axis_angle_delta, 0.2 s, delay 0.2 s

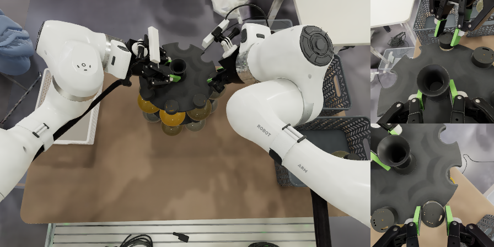R 645 -102 245, 34 35 -87, 75 -66 2, 41. L 665 21 248, 9 -81 -58, -100 -9 -4, 38. Camera 292 -5 862, 32 0 -95, -1 -100 0

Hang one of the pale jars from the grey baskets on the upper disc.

right position: 0.2 0.6 -0.1; rotation: -0.05 -0.03 1.00 0.4; gripper: 3.2
left rotation: 0.54 0.75 -0.39 0.1; gripper: 2.2
